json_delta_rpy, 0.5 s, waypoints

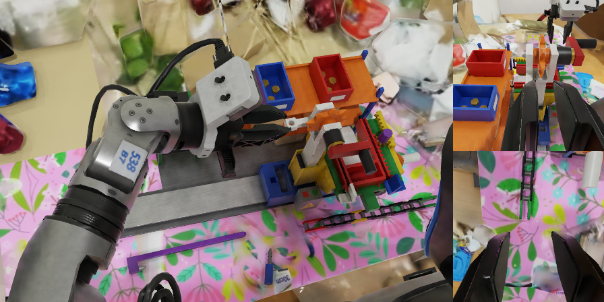R 188 -267 92, 3 28 -96, 100 3 3, 35. L 269 6 211, -4 -96 -28, -100 4 0, 14. Camera 20 194 715, 40 -21 -89, -28 -95 10

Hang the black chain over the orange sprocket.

{"right": {"position": {"x": -4.1, "y": -7.8, "z": -10.9}, "rotation": {"roll": -1.5, "pitch": 1.7, "yaw": -4.2}, "grip": 0.44}, "left": {"position": {"x": -0.1, "y": 0.1, "z": -0.2}, "rotation": {"roll": 0.0, "pitch": 0.1, "yaw": 0.1}}}
